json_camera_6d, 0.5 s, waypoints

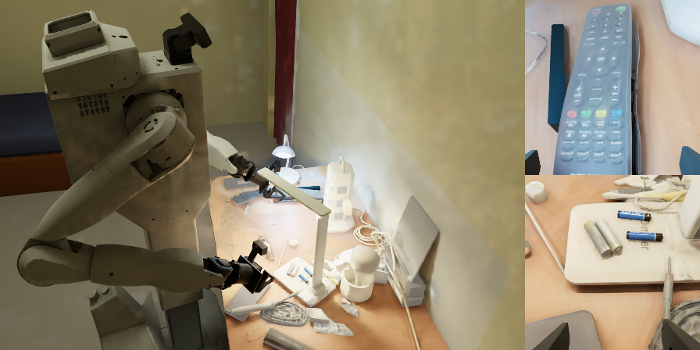R 8 303 1376, 62 18 76, 64 43 -63, 54. L 79 57 1830, 83 41 38, 1 66 -75, 80. Camera 1141, 0 -83 -56
{"right": {"position": [0.008, 0.303, 1.376], "rotation": [0.443, -0.883, -0.154, 0.644, 0.433, -0.631], "gripper": 0.054}, "left": {"position": [0.079, 0.057, 1.830], "rotation": [0.563, -0.625, -0.541, 0.015, 0.662, -0.749], "gripper": 0.080}}

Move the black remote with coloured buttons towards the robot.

{"right": {"position": [0.008, 0.303, 1.376], "rotation": [0.444, -0.883, -0.154, 0.643, 0.434, -0.631], "gripper": 0.054}, "left": {"position": [0.088, 0.075, 1.860], "rotation": [0.544, -0.659, -0.519, -0.042, 0.597, -0.801], "gripper": 0.080}}
